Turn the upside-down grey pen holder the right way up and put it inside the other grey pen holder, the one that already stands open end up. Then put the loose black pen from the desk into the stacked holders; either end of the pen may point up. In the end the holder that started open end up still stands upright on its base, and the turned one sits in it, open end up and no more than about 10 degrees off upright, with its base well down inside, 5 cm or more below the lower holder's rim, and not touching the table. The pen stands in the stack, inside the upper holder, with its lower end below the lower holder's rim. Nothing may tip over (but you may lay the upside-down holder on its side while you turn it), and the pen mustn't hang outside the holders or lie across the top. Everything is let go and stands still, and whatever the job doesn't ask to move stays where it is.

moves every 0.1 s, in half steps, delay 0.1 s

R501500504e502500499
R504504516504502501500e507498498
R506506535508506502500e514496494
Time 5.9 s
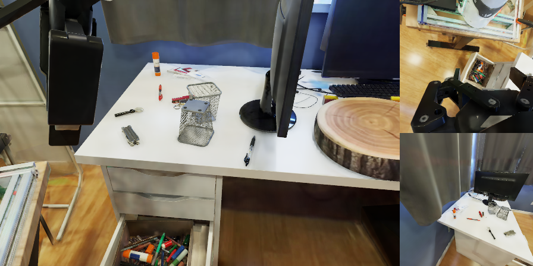C534 R465534306464593510465477591088e375439294

R511510562515510505500e526492491
R517514584519514506500e537490488
R523518605522520509500e550488486
R526518622526524512500e560486487
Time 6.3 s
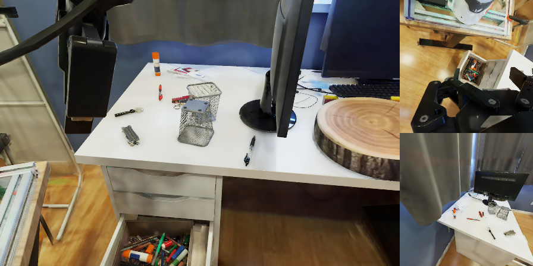C534 R465535313462591516467471590088e376438293

R529518636527530514500e570486489
R530516646528534519500e579484494
R530514653528540525500e585486500
R532512660527544529500e593486509
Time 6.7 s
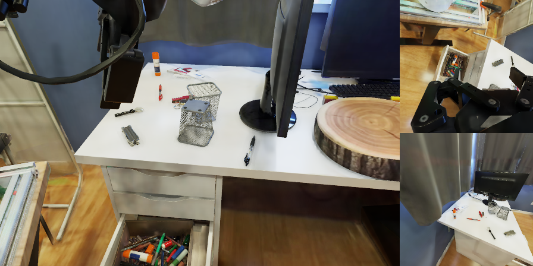C534 R468538335459584536482454587088e386436291

R535514663523548534500e597488516
R537516663520550537500e600490528
R542520662515554542500e603492541
R545524657512556545500e601496553
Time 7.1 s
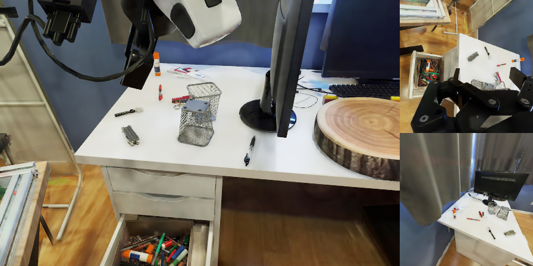C534 R470540361457570557511441580088e398435293

R549532652507560548500e598500564
R552542642500562548500e591504575
R553554632496562549500e581508584
R551564624492564550500e572512594
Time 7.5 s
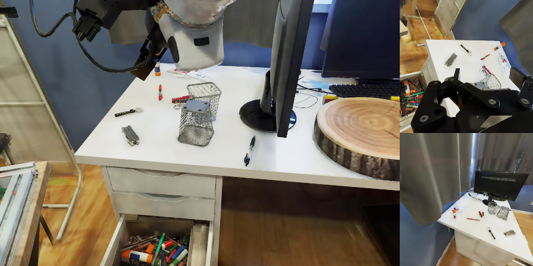C534 R474545384462557573547444568088e411435300

R553572611488566549500e562516602
R552580599484566547500e550520606
R549586588483566545500e539524607
R549588575481566542500e528526610
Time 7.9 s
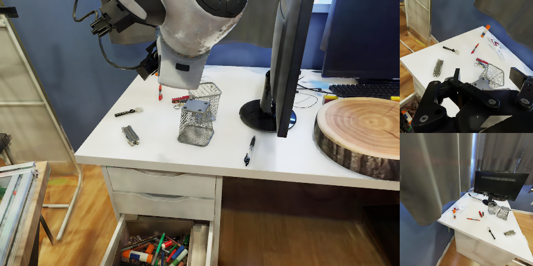C534 R479554399473552581575459551088e418436312

R548590564480566540500e512528614
R547590553479564536500e499532616
R544586542478562531500e490532612
R543580529480560525500e482534605
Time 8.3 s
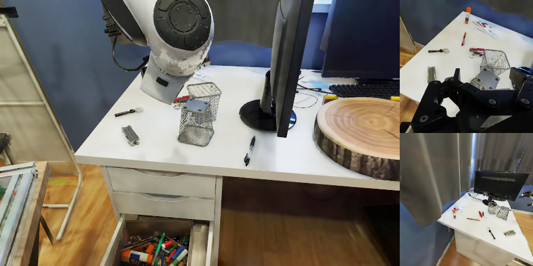C534 R484568409491556583596482522088e421440327

R542572521483558522500e474534596
R539562516486554519500e468534588
R536552511487550515500e466532580
R534544506488546513500e463532570
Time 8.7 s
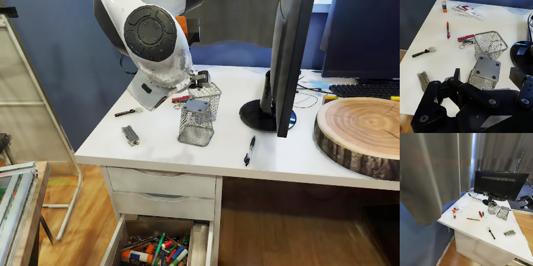C534 R487579412507562578600494496088e417444340

R530534505491542510500e463528562
R528526504493536508500e463526554
R524518503494530507500e468522545
R524512503496524505500e475518534
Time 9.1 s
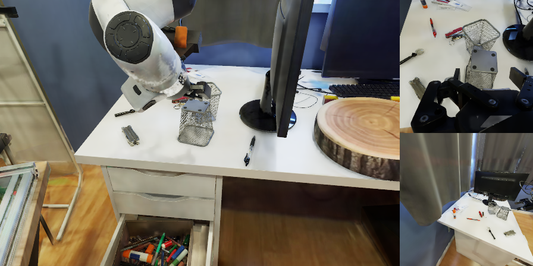C534 R489584412518566573597499477088e413447348

R522506504497520503500e482514526
R517502505499514502500e489510517
R515498505499510502500
R513496504500508500500
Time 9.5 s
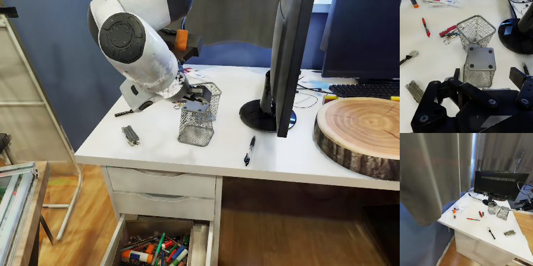C534 R490586412522567571596500471088e410449351

R513494504500506500500
R513494506500506500500
R508496507
R505498506
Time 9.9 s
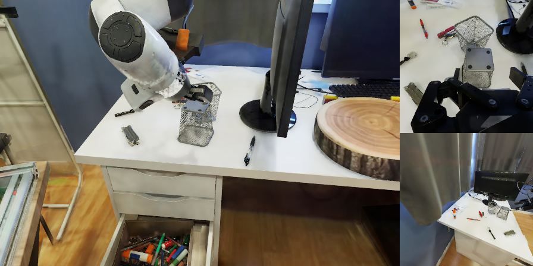C534 R491585412523567571595500469088e410449351

R501502502
hold
hold
hold
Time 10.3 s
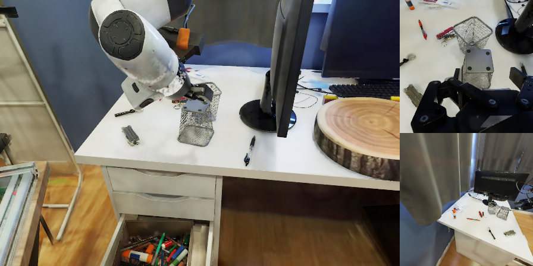C534 R492585412524567570595500468088e410449352

hold
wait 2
R500514506
R500528515
R505546526
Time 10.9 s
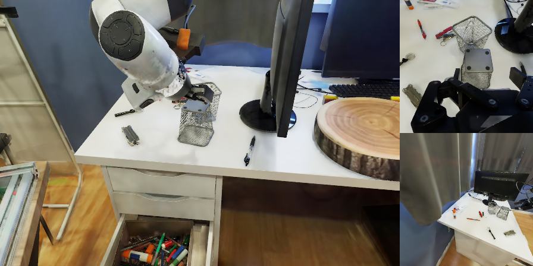C534 R492586412524567570594500467088e409450353

R506558537
R511566541
R514566537
R513552527
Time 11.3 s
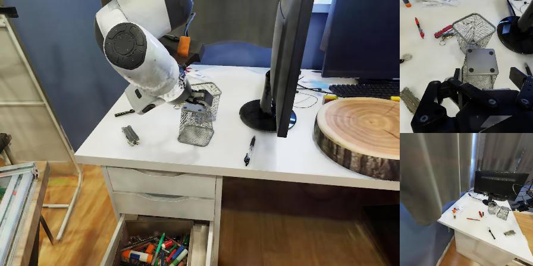C534 R492592417525567570594499467088e408455359

R514544525
R512534522
R510528522
R509526519
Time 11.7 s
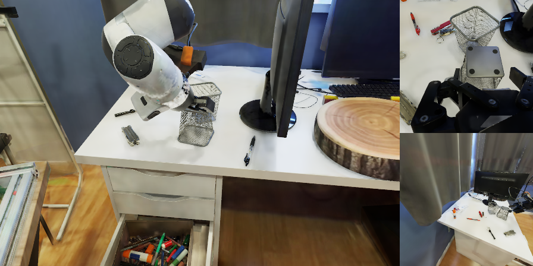C534 R494597419525568569595498467088e408461365

R507524519
R506522516
R504518514
R504518514
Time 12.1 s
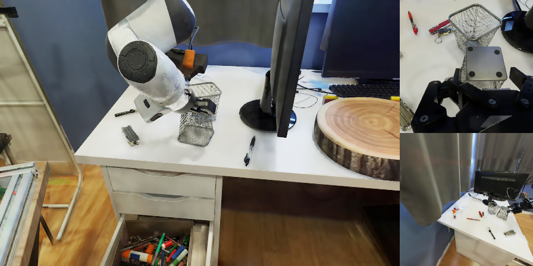C534 R495600422525568569595498467088e408464368

R504518514
R502516513
R502514509
R502510507
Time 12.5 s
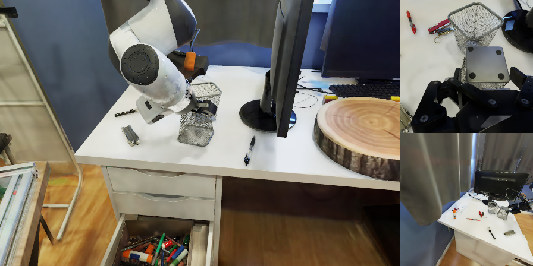C534 R495602423525568569595498467088e408466369

R500506506
R500504506
R500504506505500504500
R501504502
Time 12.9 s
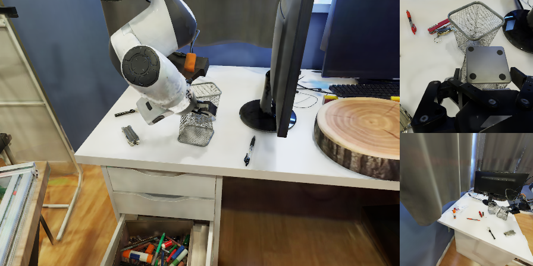C534 R495603423525568569595499468088e409467370

hold
hold
hold
hold
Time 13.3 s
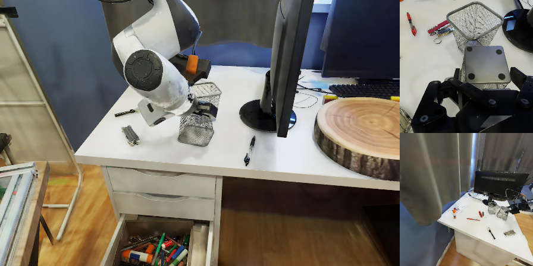C534 R496603423524567570594500467088e410467370

hold
hold
hold
hold
R498498499498500499460
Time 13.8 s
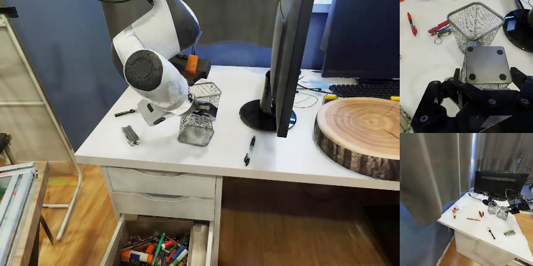C534 R495603424524567570594501467088e411467370

R498496499498500499460
R498496499498500499460
R498496499498500499460
R498484493498500499460
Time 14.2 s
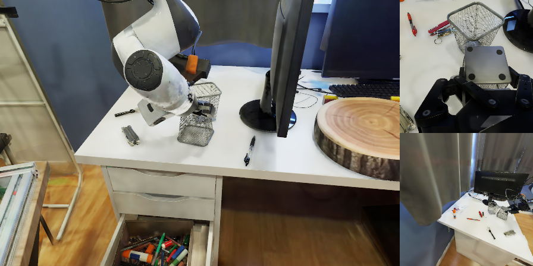C534 R495603424524567570594501467074e410467370

R496472486498500499460
R492442477492496498490
R484416468486494498490
R474412476473490498490
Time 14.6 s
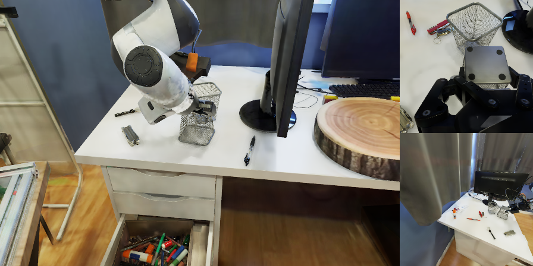C534 R496601423524569568595498468074e410465368

R465420485465488500490
R459440496458486500490
R461456505456484500490
R466468509455484497490
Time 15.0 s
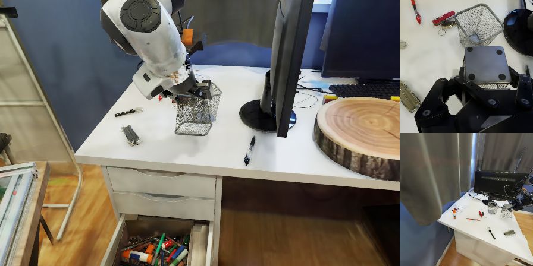C534 R493592421521580556597491477074e406457362

R471478512453484497490
R473484513452486494490
R473486513452486494490
R476490512452486492490
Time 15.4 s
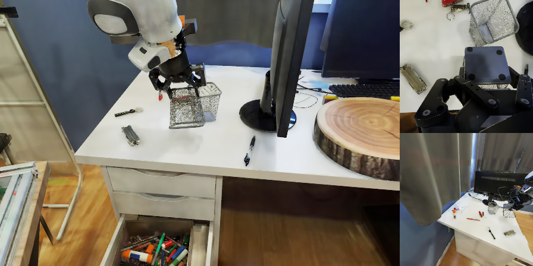C534 R488589422517591538598486489074e403455360

R479496506452488492490
R481508501450488494490
R485514500446486492490
R491518502444486492490
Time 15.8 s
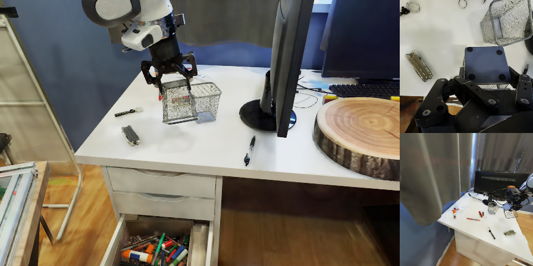C534 R482587425517597518598482502074e394457361

R493520502443486489490
R496522501443486487490
R496522501443486487490
R496524499441486487490
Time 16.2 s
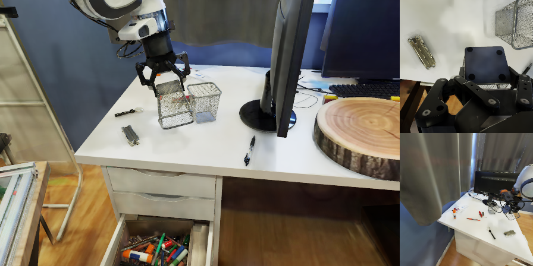C534 R477590427519598492597483518074e384467368

R496524499441486487490
R496526499441484487490
R496528501441484487490
R492534500443484487490
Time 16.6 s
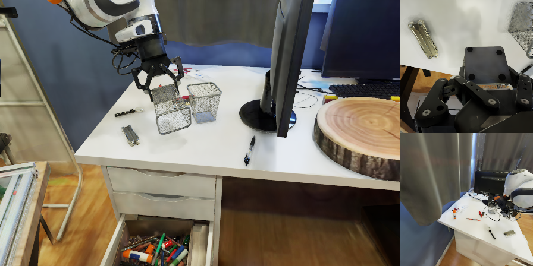C534 R474595427524592469594486532074e380479375

R492540500443484487490
R494550498443484487490
R498554499445486488490
R506542500457490489490
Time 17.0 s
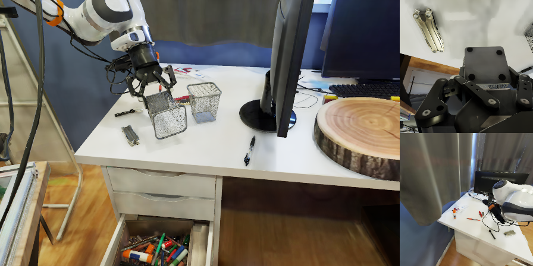C534 R469601427532580450589493545074e378492379

R511538499465494490490
R513530498471496492490
R511524497475498493490
R509520498479498494490
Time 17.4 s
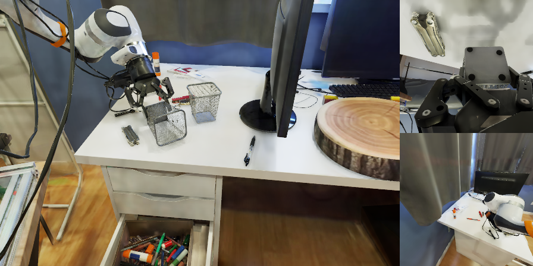C534 R468609427537571440586498551074e379504383

R509510498483500495490
R509506497487502496490
R509506497489502495490
R508506494491504495490
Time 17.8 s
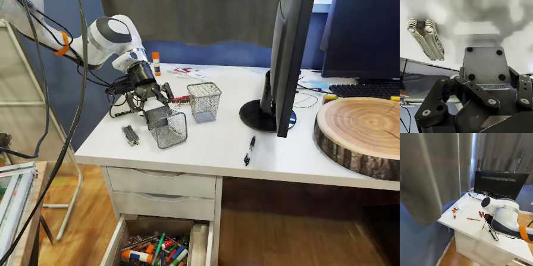C534 R468612428539567437585500552074e381510384

R508508494493504496490
R506506493493504496490
R506508493493504496490
R506506493495504496490
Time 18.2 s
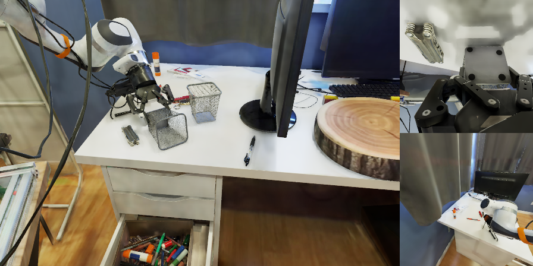C534 R468614428540566436585500553074e382511384

R507506492495504496490
R507504492494504498490
R507504492494504498490
R507502492494504498490
R507502492494504498490
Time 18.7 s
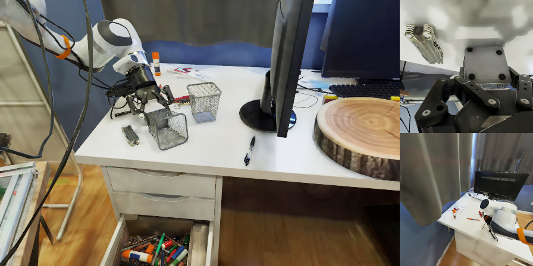C534 R468614428540566436585500553074e382512384

R506502493497504497490
R504502495
R501502496
hold
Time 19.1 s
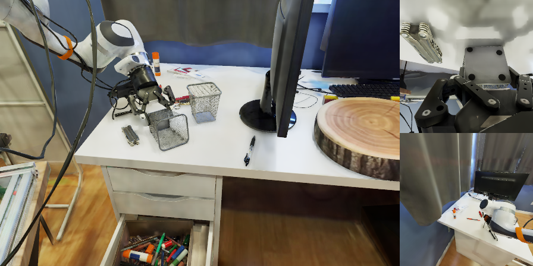C534 R469614427539564434586500551074e383513384

hold
hold
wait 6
R498502499500500500514
R498500499500500500514
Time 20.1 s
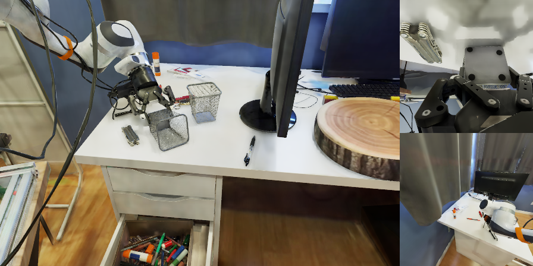C534 R469614427539564434586500551074e384513384

R498500499500500500514
R500498500500498500508
R503478505
R501464511
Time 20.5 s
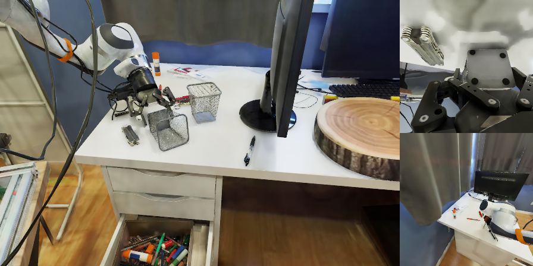C534 R469616426539564433586500551088e383513384

R497426516
R492392519501498502500
R487374515509500511500
R486370511519498520500
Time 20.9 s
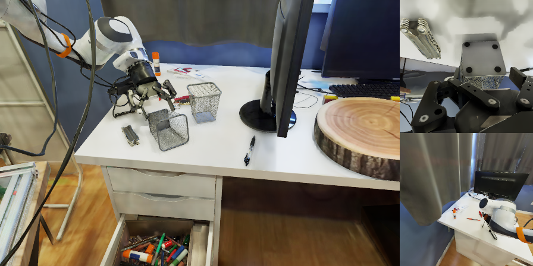C534 R470609429542563435586497551088e382511384

R495400490528498531500
R502434473537498538500
R510468459544496542500
R517486451546496543500
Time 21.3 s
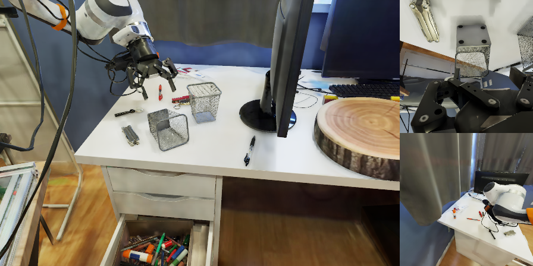C534 R471595432536575444586497552088e380497381

R518492447548494541460
R515492448548494541460
R512490451550494542460
R513488456550494542469
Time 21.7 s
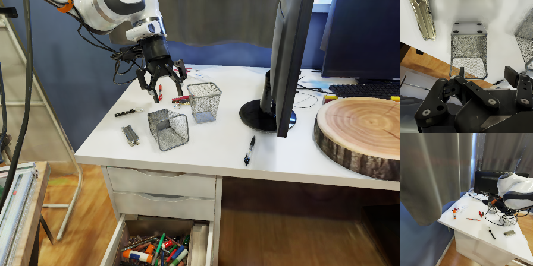C534 R478595426524590462585500553069e383484378

R512488460552494542479
R513488464555492541489
R512486466555492541500
R513484469555492539500
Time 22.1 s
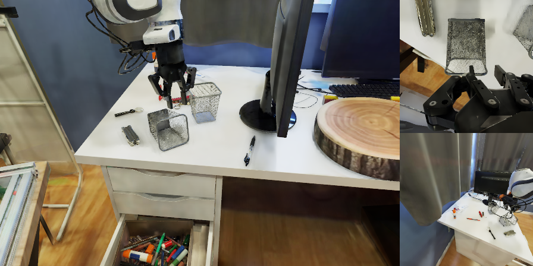C534 R483596420508598483584503554042e393472373

R515480471556492537500
R516478473556494535500
R520482475555494533500
R521484473556494531500
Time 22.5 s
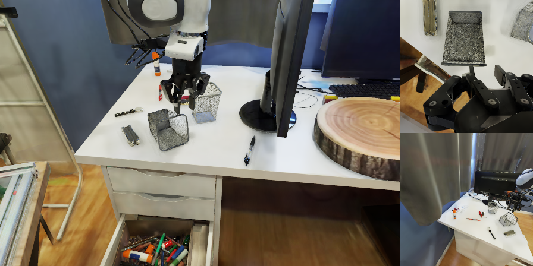C534 R488596415490599507583505555042e408464367

R516492475552492530500
R511496478544492528500
R507498483537494521500
R504494495529494515500
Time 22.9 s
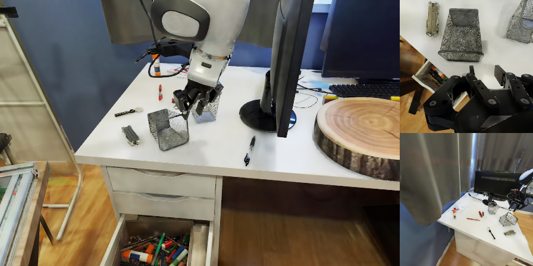C534 R493598410476593527582505557042e421462363

R503494503528494512500
R502496507526496512500
R507500504524496511500
R511504497524496511500
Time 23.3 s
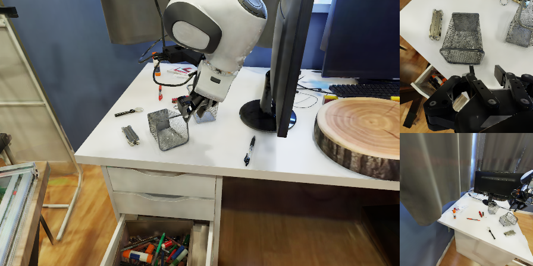C534 R493598409469588536581504558042e427462361

R514506496519496508500
R513508498515496505500
R510510501512496503500
R507508504510496501500
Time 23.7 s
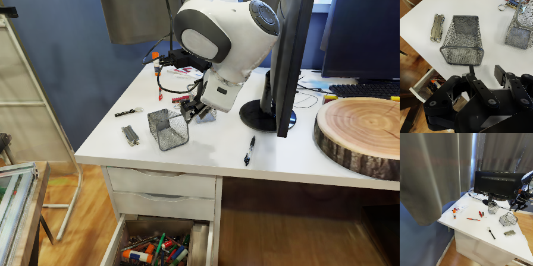C534 R494598408465583543581504559042e431463360

R507506504508498500500
R506504502506498500500
R506502502506498500500
R506500502506498500500
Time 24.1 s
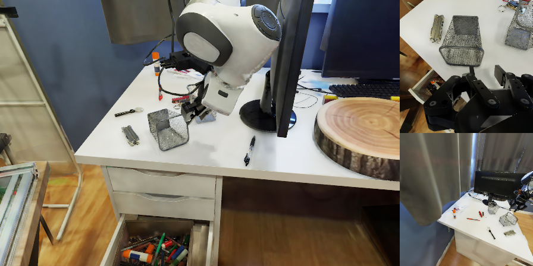C534 R494599409464582544580504559042e432464360

R506500500506498500500
R506500500
R505502497
hold
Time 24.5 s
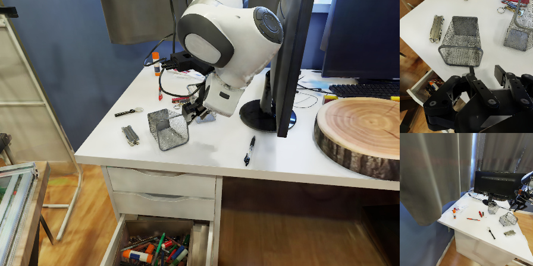C534 R495599409463581546580502560042e433464360

hold
hold
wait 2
R493510510
R486522519500498500500
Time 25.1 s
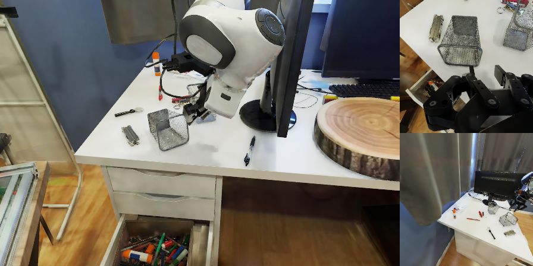C534 R495599409463581546580502560042e433465360

R480536525
R479550527
R482556526
R487554523495500494500
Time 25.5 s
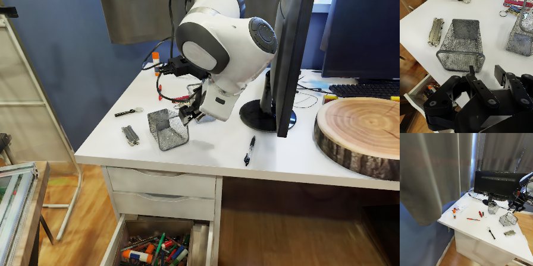C534 R491603413461579547579502561042e433467362

R495542515495500494500
R499534512496500493500
R501528511496502493500
R502526509496502493500
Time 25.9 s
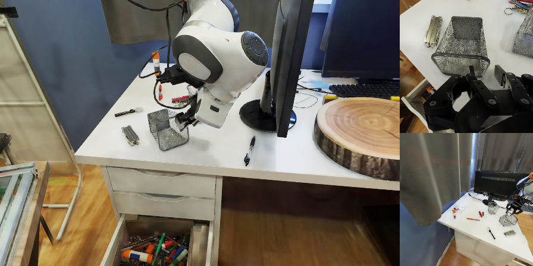C534 R488609416461579547579503561042e434471365

R500524508495502494500
R500522508495502494500
R500522508496502493500
R503518505496502493500
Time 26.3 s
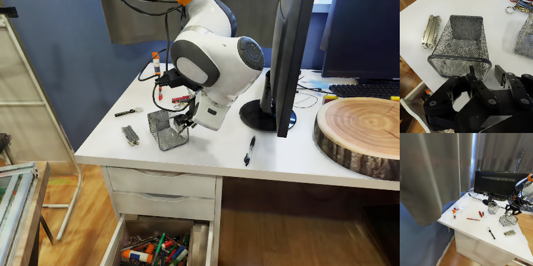C534 R487612417461579547579503561042e434473366

R503518505496500493500
R503518505495500494500
R503516503497500495500
R504512501497502495500
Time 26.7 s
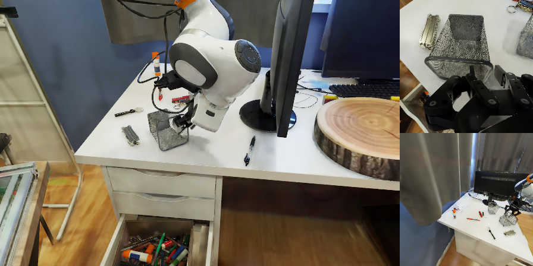C534 R487614418461579547579503561042e433474367

R507510498498502493500
R507506498498502493500
R507504498496502493500
R507504496495502494500
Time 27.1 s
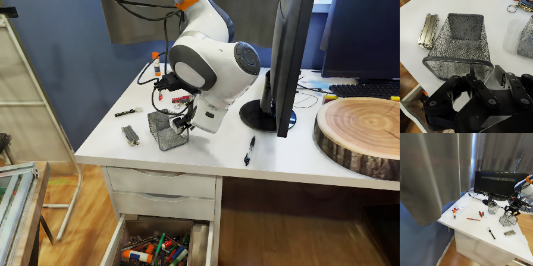C534 R487615419461579547579503561042e433475368

R503504497
hold
hold
hold
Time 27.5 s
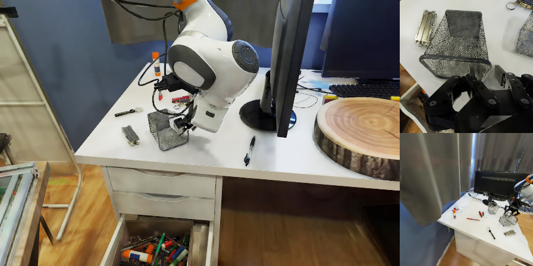C534 R488615419463581546579501561042e433475368

R497500497
R497500497
R497498497
R497498497
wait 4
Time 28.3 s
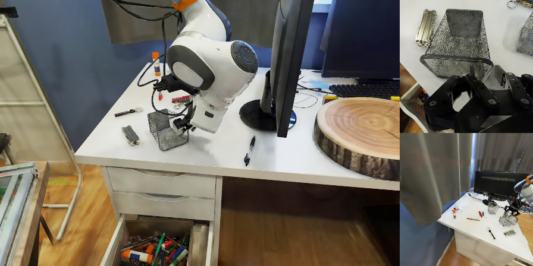C534 R487616418463581546580502560042e433475368

hold
hold
R500498500500498500460
R500498500500498500460
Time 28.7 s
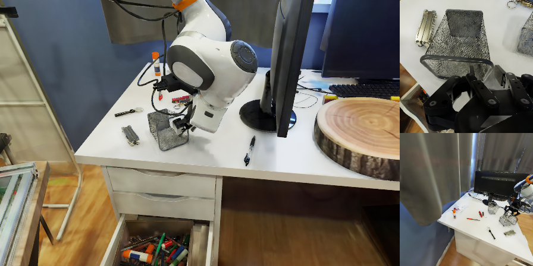C534 R487616418463581546580502560040e433475368

R500498500500498500462
R500498500500498500472
R500498500500498500483
R500498500500498500493
